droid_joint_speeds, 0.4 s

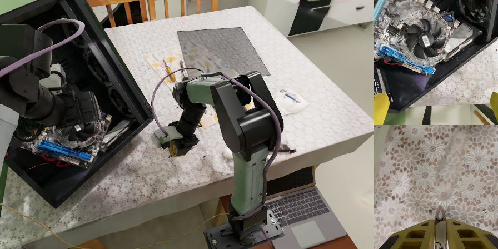R joints 8 106 68 -60 -29 -102, 281 -87 56, -18 47 -87, 95 31 -3, 11. L joints -16 77 98 -82 -7 -15, 276 145 315, 49 -2 -87, 0 -100 2, 94. Camera -124 -5 719, 59 -18 -78, -30 -95 -1

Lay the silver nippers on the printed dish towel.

[-0.04, -0.01, 0.03, 0.00, -0.01, 0.08, 0.90, 0.00, 0.00, 0.00, 0.00, 0.00, 0.00, 0.00]
